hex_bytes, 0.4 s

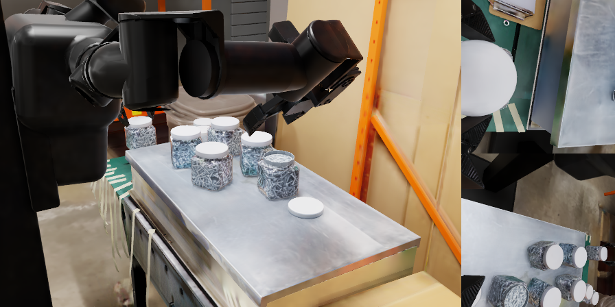R 69 367 990, -43 72 54, 78 0 62, 103. L -328 621 1715, 33 84 -43, -80 1 -61, 91. Camera 813, 0 39 92, 100 0 0

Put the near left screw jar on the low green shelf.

8008008008008008000006C68019F180C7F67D94DD
